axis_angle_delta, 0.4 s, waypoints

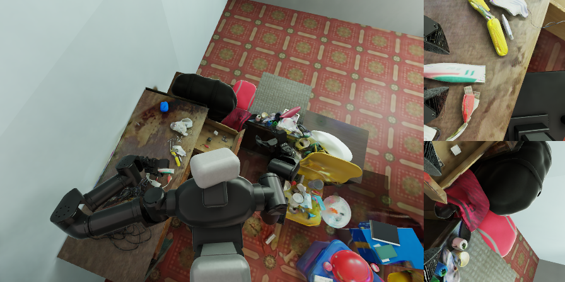R 381 -332 122, 78 23 -58, 29 -96 1, 92. L 203 314 42, -1 -22 -97, -100 7 0, 45. Camera 4 3 1162, 31 -1 -95, -7 -100 -1

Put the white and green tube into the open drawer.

left position: -0.3 -0.8 -3.0; rotation: -0.08 0.04 -1.00 3.0; gripper: 4.1
